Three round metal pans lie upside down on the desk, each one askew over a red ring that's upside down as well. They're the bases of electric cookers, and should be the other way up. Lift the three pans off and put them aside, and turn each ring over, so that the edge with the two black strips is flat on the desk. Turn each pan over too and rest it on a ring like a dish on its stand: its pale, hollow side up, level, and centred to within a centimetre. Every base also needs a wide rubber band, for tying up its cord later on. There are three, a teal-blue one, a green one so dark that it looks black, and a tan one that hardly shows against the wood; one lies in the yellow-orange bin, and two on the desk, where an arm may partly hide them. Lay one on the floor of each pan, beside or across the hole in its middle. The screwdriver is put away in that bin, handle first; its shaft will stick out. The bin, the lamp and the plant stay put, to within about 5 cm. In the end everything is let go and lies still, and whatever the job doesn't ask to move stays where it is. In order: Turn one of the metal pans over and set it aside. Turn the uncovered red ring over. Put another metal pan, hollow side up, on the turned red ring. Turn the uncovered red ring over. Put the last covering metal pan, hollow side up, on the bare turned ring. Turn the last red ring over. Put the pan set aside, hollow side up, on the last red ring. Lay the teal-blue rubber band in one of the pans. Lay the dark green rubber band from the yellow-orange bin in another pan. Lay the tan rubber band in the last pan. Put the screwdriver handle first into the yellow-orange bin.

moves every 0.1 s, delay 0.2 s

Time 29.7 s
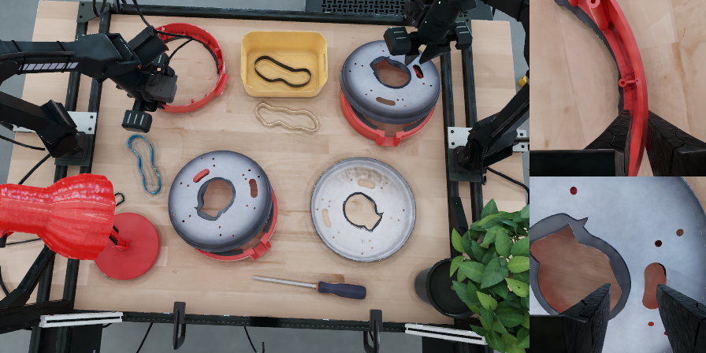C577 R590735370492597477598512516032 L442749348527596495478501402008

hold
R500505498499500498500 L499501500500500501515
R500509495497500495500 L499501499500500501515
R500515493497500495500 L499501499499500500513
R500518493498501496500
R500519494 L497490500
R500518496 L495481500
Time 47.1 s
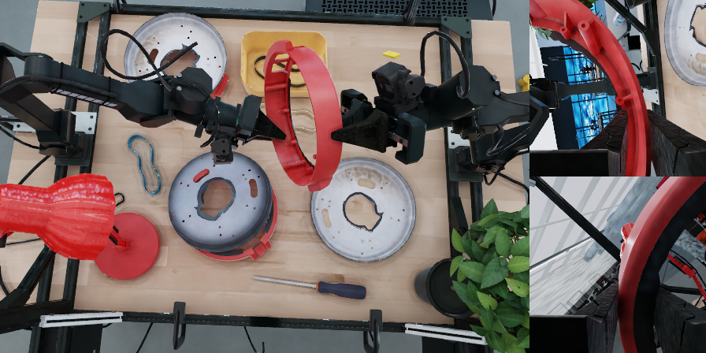C577 R525652300406479473467575558021 L512699313594523476479597510011

hold
hold
R500500500500500500537
R500499500500500500537
R500499500500500500531
R499504500500500499510 L501496499500500499493
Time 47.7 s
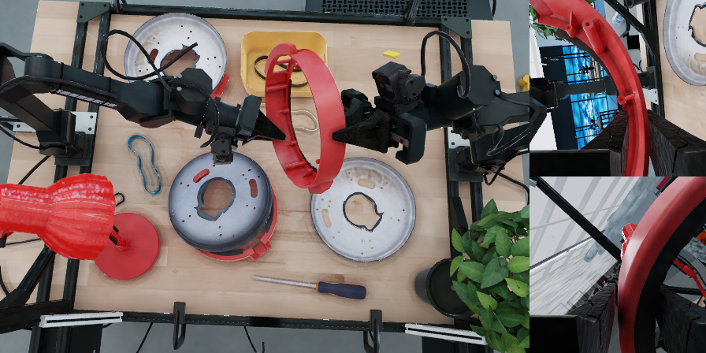C577 R525651300406478473466574558036 L512700313594525476477597510009

R508506502 L501495500500500499493
R517507506 L501497500500500499493
R530509509
R539511511
R535514512500500497500 L491504497499502504493
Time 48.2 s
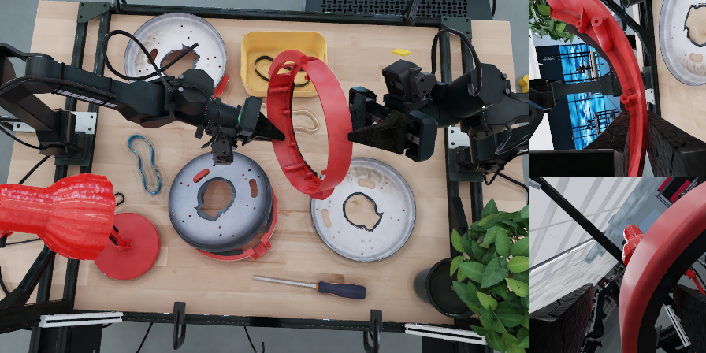C577 R530652302406477474466574558056 L512700313594525476477597510008

R529513511500501496500 L482509494497504507493
R511515511501503490474 L465514484492506513493
R498517511501504485474 L453518476488506518493
R490521513502506478484 L445521471484504523493
R487526516503508473500 L443522471482501526493
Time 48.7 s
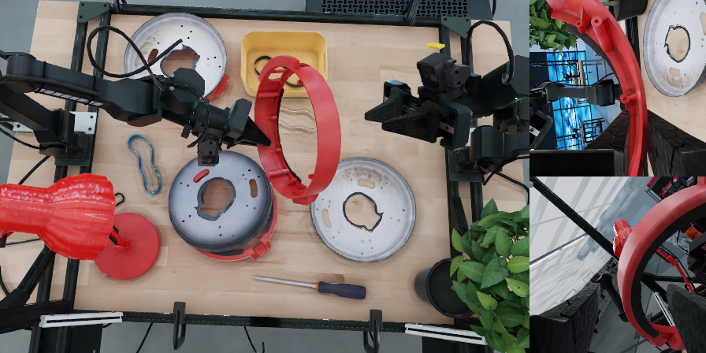C577 R543658307404486476474577559039 L502704310589534470466594506008

R489531518503508471500 L447520475483497528493
R492533519503508471500 L452518479485495528493
R495535520503508471500 L460513486488492528493
R497535521503507471500 L466508490490490528493
R499536523504507471500 L478501494492487528493
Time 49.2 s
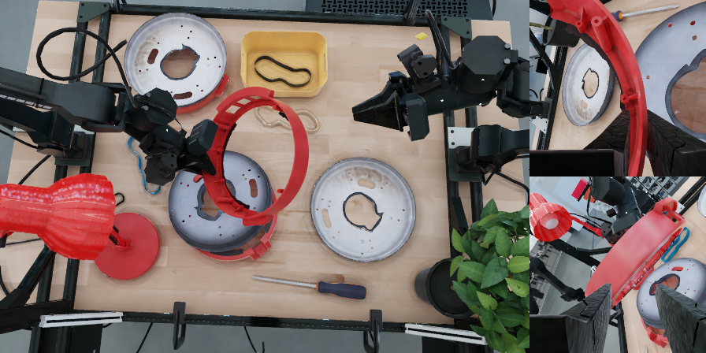C577 R538672315406532488518576562031 L475713298567562460428566481008

R501535522504507471500 L487497497493486528493
R503535523504506470500 L506493502495484527493
R504536524504505470500 L519492505496483527493
R506535526504505470500 L541498511497483525493
R507536527503505470500 L556506515497483524493
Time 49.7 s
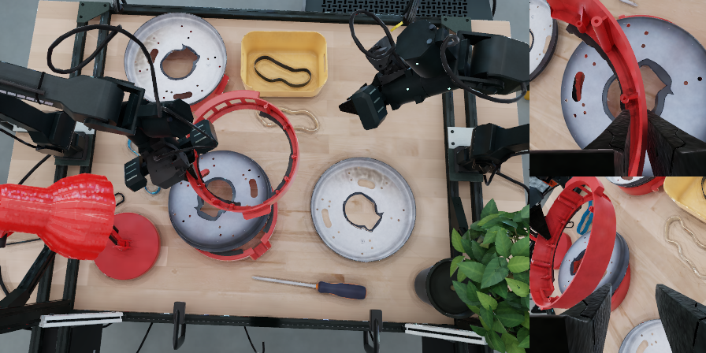C577 R539690327433574501559553561031 L469712296540585465413523456008

R507532526503504472500 L558516518497486518493
R508529524502502475500 L553521519497489513493
R505520518502501482500 L538520515497493509493
R503514514501501487500 L527514511498495506493
R501506507500501494500 L513507504499498502493
